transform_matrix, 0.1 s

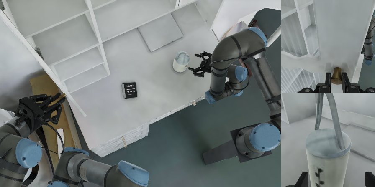R 540 -355 115, 60 67 -44, 75 -66 4, 87. L 314 314 829, 49 -70 -53, -82 -57 0, 20. Camera -47 116 2037, 24 -7 -97, -27 -96 0
right matrix: 0.263 0.755 0.601 0.540 0.355 -0.655 0.667 -0.355 0.897 0.038 -0.440 0.115; gripper: 0.087
left matrix: 0.301 -0.821 0.485 0.314 -0.436 -0.571 -0.695 0.314 0.848 -0.002 -0.530 0.829; gripper: 0.020

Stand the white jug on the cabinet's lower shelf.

right matrix: 0.246 0.718 0.651 0.530 0.265 -0.696 0.668 -0.345 0.932 0.008 -0.361 0.110
left matrix: 0.300 -0.822 0.484 0.314 -0.437 -0.570 -0.696 0.314 0.848 -0.003 -0.530 0.829; gripper: 0.005
